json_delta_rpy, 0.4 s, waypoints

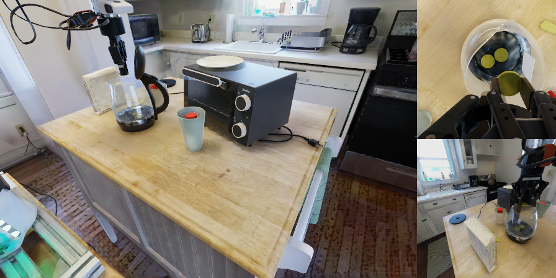R 491 93 215, 0 0 -100, 74 67 0, 30. Camera 33 -565 399, 69 47 -55, 54 -84 -4

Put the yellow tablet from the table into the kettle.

{"arm": {"position": {"x": -1.4, "y": 1.2, "z": -37.3}, "rotation": {"roll": 0.1, "pitch": 0.0, "yaw": -0.3}, "grip": 0.00}}
